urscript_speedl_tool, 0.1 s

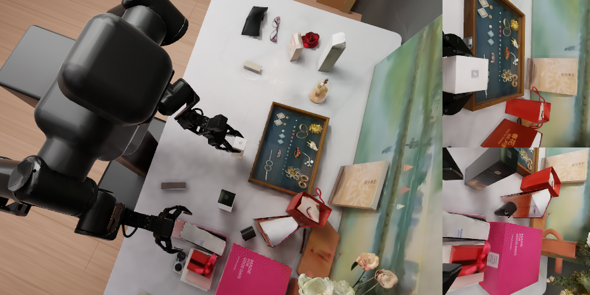R -107 1017 -14, 77 60 -19, -23 -1 -97, 107. L 65 1054 298, 82 49 -29, -32 -1 -95, 43. Camera 1198, 0 96 26, 100 0 0

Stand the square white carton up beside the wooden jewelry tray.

speedl(in_tool([0.000, 0.000, 0.000, 0.00, 0.00, 0.00]), a=5) # right
rq_move(0) # right
speedl(in_tool([-0.001, 0.017, 0.020, 0.48, 0.05, -0.24]), a=5) # left
rq_move(255) # left
